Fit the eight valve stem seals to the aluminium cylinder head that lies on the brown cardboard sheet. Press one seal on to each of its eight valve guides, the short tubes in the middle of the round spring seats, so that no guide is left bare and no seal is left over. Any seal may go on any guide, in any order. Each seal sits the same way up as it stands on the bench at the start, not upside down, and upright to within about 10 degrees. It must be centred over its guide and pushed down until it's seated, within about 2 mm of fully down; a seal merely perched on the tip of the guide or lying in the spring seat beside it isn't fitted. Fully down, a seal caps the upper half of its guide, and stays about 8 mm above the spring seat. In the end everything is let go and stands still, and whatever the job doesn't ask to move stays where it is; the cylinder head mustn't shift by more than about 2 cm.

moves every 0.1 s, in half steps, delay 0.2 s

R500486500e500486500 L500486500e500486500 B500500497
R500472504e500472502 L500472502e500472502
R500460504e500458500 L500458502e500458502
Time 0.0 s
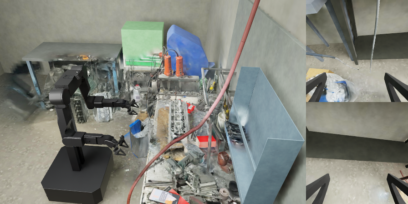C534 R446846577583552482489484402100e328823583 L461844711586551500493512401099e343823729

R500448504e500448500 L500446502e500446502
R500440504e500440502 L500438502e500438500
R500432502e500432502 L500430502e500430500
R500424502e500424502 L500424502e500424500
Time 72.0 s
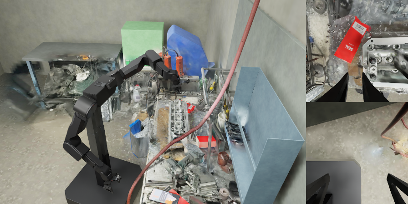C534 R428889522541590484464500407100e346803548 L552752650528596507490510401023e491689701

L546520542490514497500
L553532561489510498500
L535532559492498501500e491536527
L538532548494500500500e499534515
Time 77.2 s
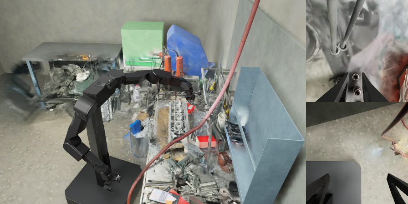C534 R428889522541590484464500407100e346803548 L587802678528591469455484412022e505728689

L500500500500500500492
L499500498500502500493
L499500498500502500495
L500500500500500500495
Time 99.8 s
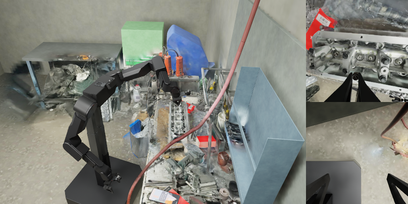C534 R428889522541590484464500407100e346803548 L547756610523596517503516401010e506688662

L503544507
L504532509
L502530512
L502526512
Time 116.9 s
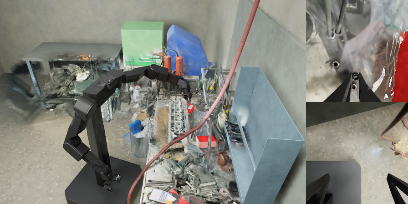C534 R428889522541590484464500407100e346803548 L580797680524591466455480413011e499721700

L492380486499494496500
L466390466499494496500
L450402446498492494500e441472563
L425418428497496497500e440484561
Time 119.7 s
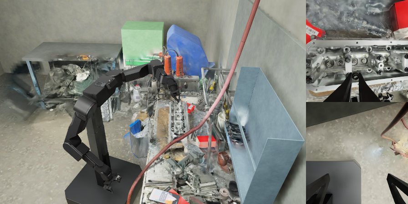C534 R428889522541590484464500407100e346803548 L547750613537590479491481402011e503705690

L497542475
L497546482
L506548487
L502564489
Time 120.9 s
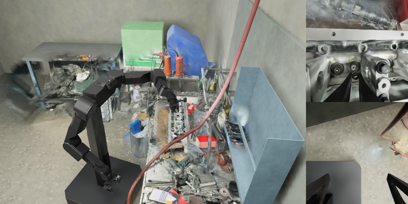C534 R428889522541590484464500407100e346803548 L546773603536591479491481402011e508721680

L502508495
L502510495
L502510495
L502512495
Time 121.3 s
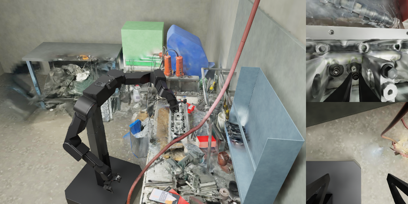C534 R428889522541590484464500407100e346803548 L546775603536591479491481402011e508723680

L502506495
L503500497
L503498497
L503498497
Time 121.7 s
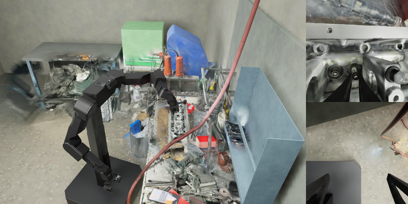C534 R428889522541590484464500407100e346803548 L546777603536591479492481402011e509724680

L503498497
L503498497
L501498497
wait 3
L503502501
L505504502
L503506503
L501508504
L499508503
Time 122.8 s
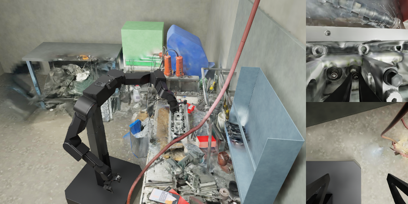C534 R428889522541590484464500407100e346803548 L547777602536591478491480402011e509725680

L499508503
L499506503
L499504503
L499506503
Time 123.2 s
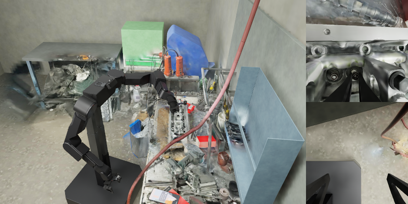C534 R428889522541590484464500407100e346803548 L547778603536591479491480402011e509725680

L501506502
L501506502
L501504502
hold
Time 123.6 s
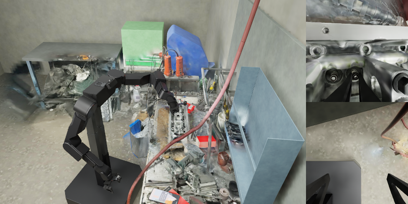C534 R428889522541590484464500407100e346803548 L547779603536591478491480402011e508726680

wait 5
L499500503501498502514
L499498503
L498492501
L500484500500500500496
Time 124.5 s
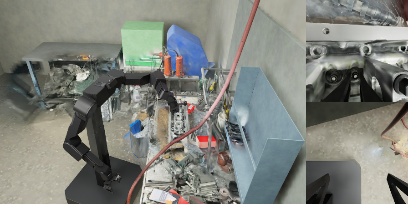C534 R428889522541590484464500407100e346803548 L547779603537591479492480402017e508726680

L500474500500500500495
L500466504
L503458507
L504454511
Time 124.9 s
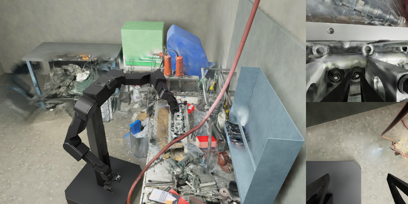C534 R428889522541590484464500407100e346803548 L547779604536591479492480402016e508726680

L502464510
L502476510
L499484509
L498484507
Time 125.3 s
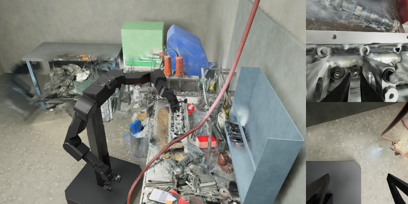C534 R428889522541590484464500407100e346803548 L548775604536591479492480402016e508723680

L500484506
L500484506
L500486504
L499492503
hold
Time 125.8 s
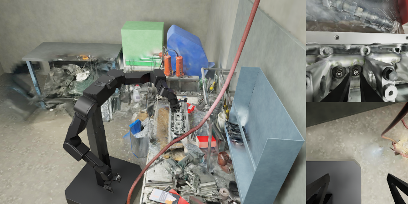C534 R428889522541590484464500407100e346803548 L548773604537591479492481402016e508722681

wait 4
L501488502500500500508
L500476504500500500508
L500448506499500498506
L498430507
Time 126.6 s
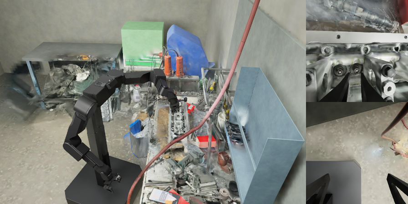C534 R428889522541590484464500407100e346803548 L547772605536591479492481402020e508720681

L500414511
L499410515
L503432537501498497500
L509454557502496499500
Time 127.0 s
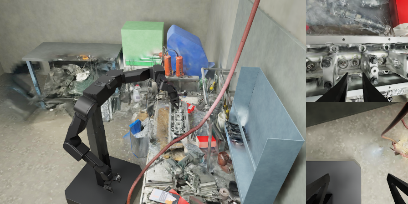C534 R428889522541590484464500407100e346803548 L547758607536591479492480402023e506711684

L511484573503490503500
L512494577503488503500
L509500569503488503500
L512500570504484505500
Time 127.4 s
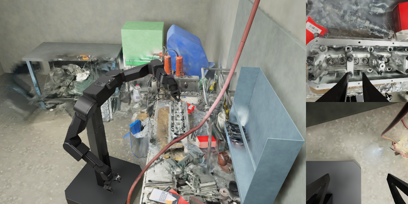C534 R428889522541590484464500407100e346803548 L548750618536591482497482402023e502703691

L510500571505482507500
L515498573507478506500
L517498579507474506500
L520496580507472506500
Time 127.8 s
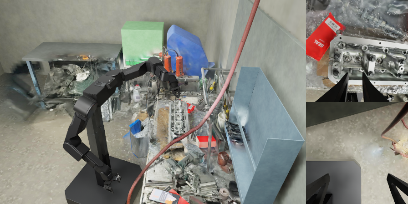C534 R428889522541590484464500407100e346803548 L548751632532594488508485401023e497701698

L518496576507474506500
L525500576507474506500
L527506577507474508500
L527510577507472506500
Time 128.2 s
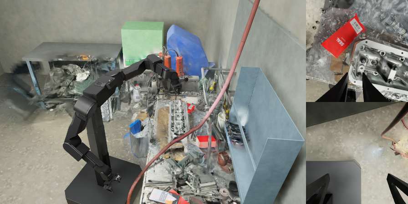C534 R428889522541590484464500407100e346803548 L550751646528596497524490404023e494699702

L532516573507472506500
L537522569507472508500
L540524566507474508500
L544528558507476506500
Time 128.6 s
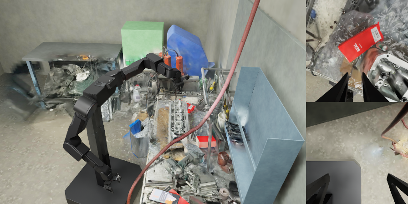C534 R428889522541590484464500407100e346803548 L554754660521598506541496409023e493697703

L546538553509476507500
L544544548510476509500
L544548548511476511500
L545546551508476510500
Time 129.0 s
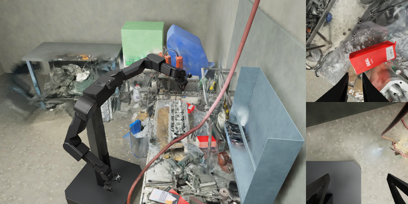C534 R428889522541590484464500407100e346803548 L561759672515598513557502418023e495698701

L543546552510476509500
L539552552510476509500
L540556549509478507500e538526436
L537558546507480508500e539532429
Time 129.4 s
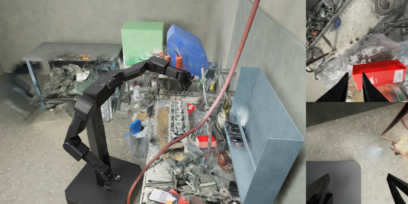C534 R428889522541590484464500407100e346803548 L569766681506598518568509428023e500701693

L528562539509482507500
L519572527508484505500
L511580517506490504500
L508572503503494503500
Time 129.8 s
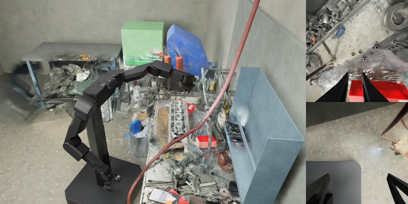C534 R428889522541590484464500407100e346803548 L575776689499597523576515437023e506707683

L504558499
L502550495
L502542493
L500538494
